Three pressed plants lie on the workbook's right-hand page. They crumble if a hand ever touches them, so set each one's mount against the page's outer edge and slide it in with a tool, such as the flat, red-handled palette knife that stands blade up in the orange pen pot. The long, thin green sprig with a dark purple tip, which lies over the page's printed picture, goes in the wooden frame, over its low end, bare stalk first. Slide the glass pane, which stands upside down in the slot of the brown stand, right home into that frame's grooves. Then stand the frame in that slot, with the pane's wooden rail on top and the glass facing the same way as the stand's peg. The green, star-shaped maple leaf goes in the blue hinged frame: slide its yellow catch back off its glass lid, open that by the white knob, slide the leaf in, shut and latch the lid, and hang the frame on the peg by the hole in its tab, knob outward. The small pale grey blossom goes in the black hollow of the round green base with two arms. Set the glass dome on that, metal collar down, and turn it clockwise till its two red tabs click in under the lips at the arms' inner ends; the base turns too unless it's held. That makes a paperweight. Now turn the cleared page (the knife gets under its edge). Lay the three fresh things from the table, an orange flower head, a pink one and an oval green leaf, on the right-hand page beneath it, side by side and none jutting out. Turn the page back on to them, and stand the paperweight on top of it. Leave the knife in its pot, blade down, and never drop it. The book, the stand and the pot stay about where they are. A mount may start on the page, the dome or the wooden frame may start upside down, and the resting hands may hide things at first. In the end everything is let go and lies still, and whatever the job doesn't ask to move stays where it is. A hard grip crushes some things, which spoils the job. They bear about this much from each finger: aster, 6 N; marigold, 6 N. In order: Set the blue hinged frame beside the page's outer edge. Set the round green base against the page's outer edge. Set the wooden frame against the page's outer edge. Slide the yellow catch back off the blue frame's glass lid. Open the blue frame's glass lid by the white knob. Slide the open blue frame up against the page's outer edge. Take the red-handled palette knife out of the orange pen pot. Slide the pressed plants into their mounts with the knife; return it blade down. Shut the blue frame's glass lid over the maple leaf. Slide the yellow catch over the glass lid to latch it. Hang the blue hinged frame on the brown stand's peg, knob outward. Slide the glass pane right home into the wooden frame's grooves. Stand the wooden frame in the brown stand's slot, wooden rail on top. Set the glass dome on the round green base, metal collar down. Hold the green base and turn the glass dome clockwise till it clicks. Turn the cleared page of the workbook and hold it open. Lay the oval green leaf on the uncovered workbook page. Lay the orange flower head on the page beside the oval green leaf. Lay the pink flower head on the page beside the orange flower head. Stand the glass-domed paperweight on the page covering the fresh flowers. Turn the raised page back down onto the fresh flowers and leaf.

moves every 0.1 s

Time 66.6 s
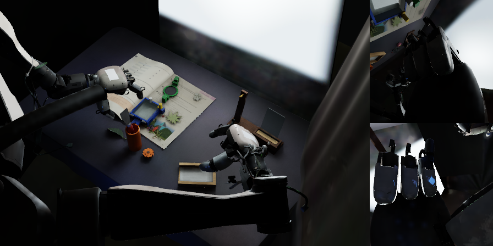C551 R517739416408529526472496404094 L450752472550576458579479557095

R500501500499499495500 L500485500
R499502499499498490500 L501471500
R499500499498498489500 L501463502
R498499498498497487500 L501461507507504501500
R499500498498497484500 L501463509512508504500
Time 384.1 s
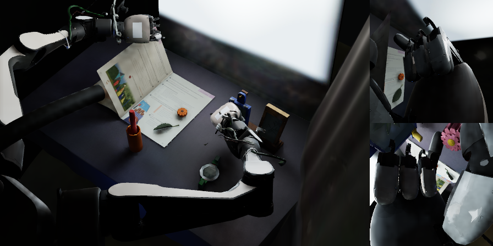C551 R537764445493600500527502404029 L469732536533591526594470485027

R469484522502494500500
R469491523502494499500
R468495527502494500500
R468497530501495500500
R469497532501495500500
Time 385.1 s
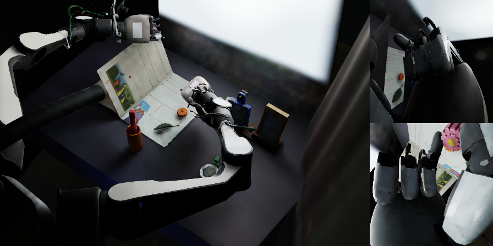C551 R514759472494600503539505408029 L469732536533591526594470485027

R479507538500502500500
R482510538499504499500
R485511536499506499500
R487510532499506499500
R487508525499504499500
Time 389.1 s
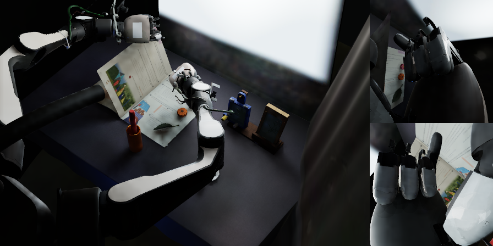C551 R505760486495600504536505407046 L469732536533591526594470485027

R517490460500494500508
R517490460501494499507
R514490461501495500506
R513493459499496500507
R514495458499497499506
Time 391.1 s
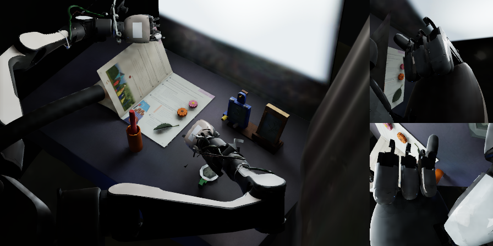C551 R519760425503600497548496413068 L469732536533591526594470485027

R502504487499501500506
R502503489499501500505
R502503491499501500505
R501502491
R501502491
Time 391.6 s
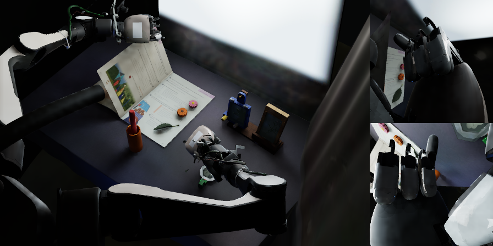C551 R519762421503600496547495412069 L469732536533591526594470485027

R501502492
R502501495
R501500498
hold
hold
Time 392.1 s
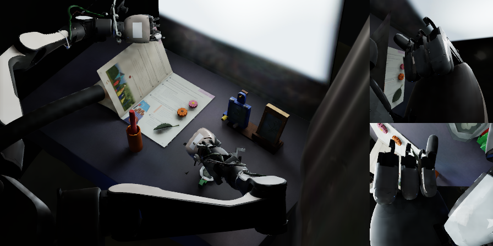C551 R519762419503600496547495412069 L469732536533591526594470485027

R500509499500500500496 L508497488499504505500
R500518499501500501500 L516492476498508509500
R498519498 L517490477499508508500
R499518499 L516491478501508509500
R498517501 L518494475501508512500
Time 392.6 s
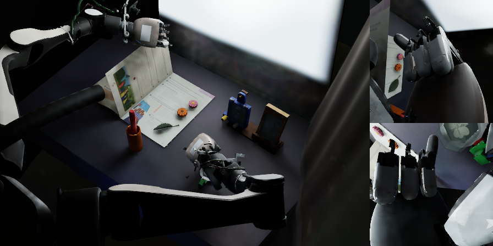C551 R520768419502600497547496412069 L477730525522596519595483474027

R498513501 L514494481501506509500
R498508500500500500486 L516496480502507510500
R499503500500500500486 L519500475502508513500
R499501500500500500491 L516499482503506509500
R500501500500500500484 L520502477504508509500
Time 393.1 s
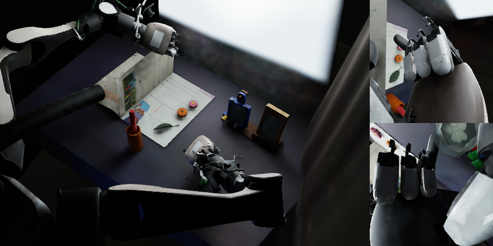C551 R519771419502600497547497412056 L483729516506598519594501465027

R500501500500500500487 L522506472503509512500
R501501500500500500491 L518504478503507509500
R501501499499500500485 L521506476507508508500
R501501499499500500487 L521511473510510510500
R501501499499500500490 L515509479507508507500
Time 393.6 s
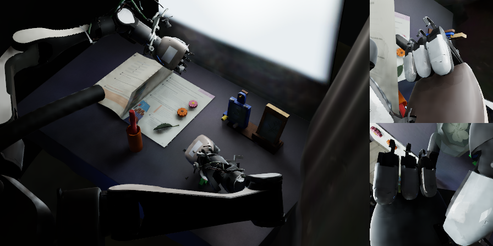C551 R519770419501600498548497412045 L491733505492596528587521454027

R501501499500500500475 L516511478508508506500
R501501499500500500475 L518515475511509507500
R500501499499500500460 L519519474514511508500
R500501499499500499460 L519523472514513508500
R501501499500500499460 L519527473512511508500
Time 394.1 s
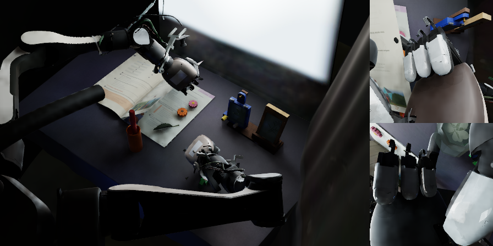C551 R519770419502600498548497412045 L499741495487587548575540448027

L519530475511509508500
L516523482508506506500
L515525483506504505500
L514530485506502506500
L512529487506502506500
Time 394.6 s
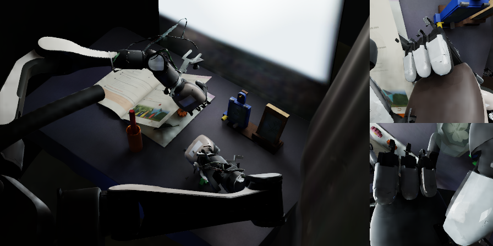C551 R519770419502600498547498412045 L505754487481578559567555449027

L511529487505502506500
L511531489504501506500
L511527490504501505500
L512523488503501503500
L514512487
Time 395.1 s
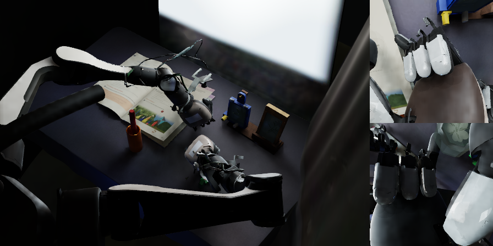C551 R519770419501600498547498412045 L510766482476573564561563452027

L514505488
L513494489
L511487491
L508487495
L504487497
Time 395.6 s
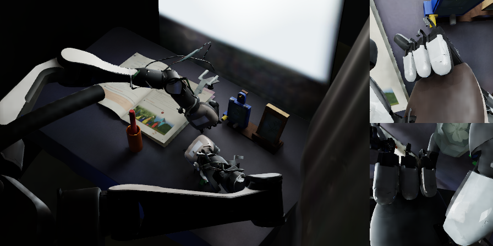C551 R519770419501600498547498412045 L514763479476573564562563453027

L500489498
L500489498
L500489501
L499490502
L499492501
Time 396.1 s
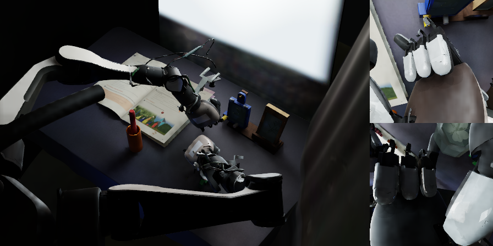C551 R519770419502600498547498412045 L515758477476573564561563452027

L499492500
L500491500
L500494501
L500497501
hold
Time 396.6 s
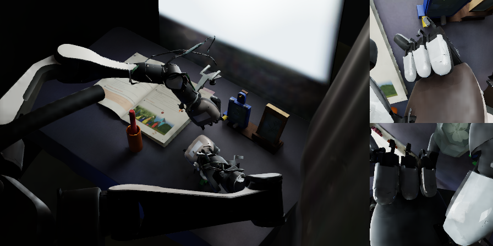C551 R519770419502600498547498412045 L515756477476573564561563452027

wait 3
L491489507
L482478513
L477472518
L482481515
R500496500 L479488517498497498505
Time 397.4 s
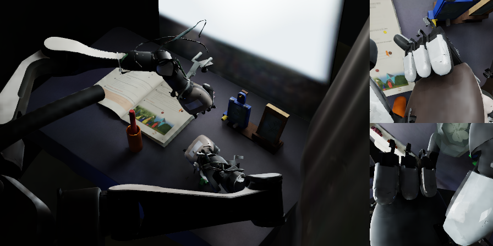C551 R519770419502600498548498412045 L508747483476573564562562453027

R500492501 L474490520497496496505
R499489501 L469489522497496495500
R500489502 L476493519498496496500
R499482506 L476494520498495496507
R497473511503500502490 L472494522497495494507
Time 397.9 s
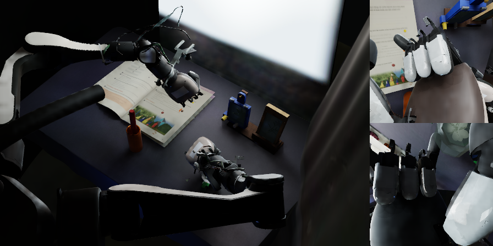C551 R520769416503600491547491412045 L497743491479577560568556453028

R496467513504500502490 L468494523496495493505
R497471515507499501490 L475496518497495496505
R494477521507498501490 L473497520498495497509
R490480527505496502490 L472495522498496495509
R486479533506495503490 L467495525496494494507
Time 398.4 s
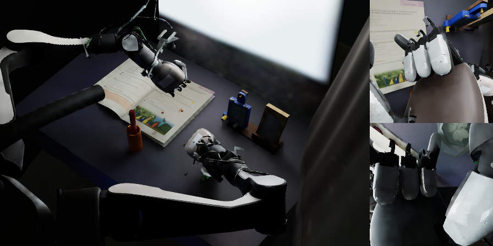C551 R519763420503600491548490413045 L487740499484581556575547453033

R487481529507495502490 L474497518497495496505
R487485528506495502490 L473497520497495496509
R486487530505495502490 L471496522497495495509
R484487535505494502490 L467495524496494494508
R484487528505494503490 L474497519497495497506
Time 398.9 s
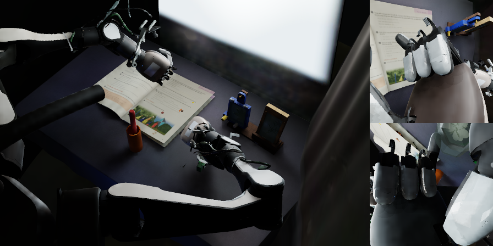C551 R516760430504600493552492415045 L475737507489585551582538456037

R484488528505493503490 L472497520497494497510
R482488529504493503490 L470495522497495495509
R483487533504493502490 L467495524496494494507
R484488525504493502490 L475497518497495496506
R482489525504493502490 L473496520497495496510
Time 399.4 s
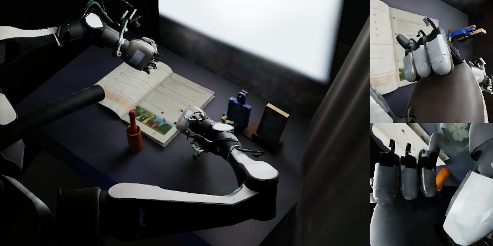C551 R512759440503600495557494418045 L463735516492588547587529460043

R481490526502493503490 L471495522497495495509
R482489531502493502490 L467495524496494494507
R484489524503494502490 L475497518497496497506
R483491523502494502490 L474496519497495497510
R482492524501494501490 L472494521497495495509
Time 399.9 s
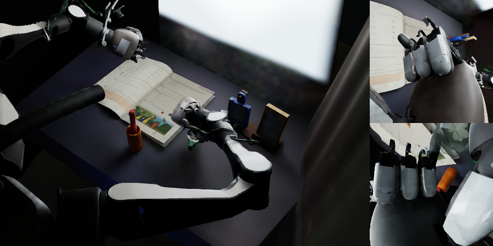C551 R508758449503600495560494420045 L452733525497591542591519464050

R482492530501494500490 L469494523497495494507
R483491522501495501490 L477497517498496496506
R480492526501495501490 L489499509499498499505
R478494532500495500490 L497500503
R481494528500495500490 L502501499
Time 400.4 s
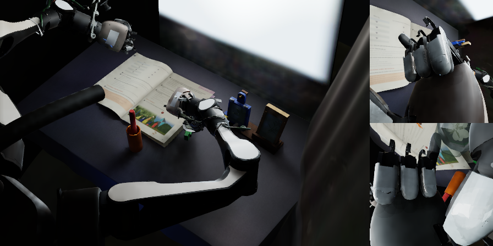C551 R504759460506600494562492422045 L444731531499592540594515468052

R477493531500495500490 L502502499
R476495534499495500490
R480494528500495499490
R478493530499496500490
R478494532498496499490
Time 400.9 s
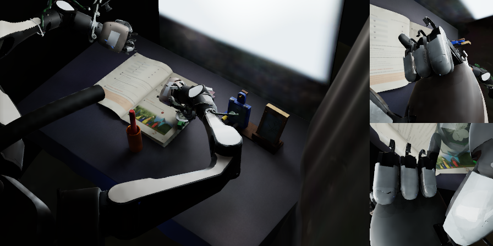C551 R499760470507599491564489424045 L445731530500592540593514467053

R481493528499496499490
R480493526500496500490
R481494523499496500490
R483495522499496500490
R484493519500497500490
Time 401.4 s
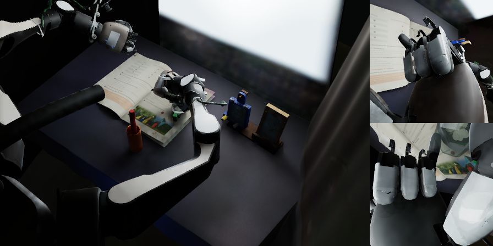C551 R494762482511599489565485425045 L445731530500592540593515467053

R487492513
R490495508500497501490
R493497505500497501490
R495499504
R494500503
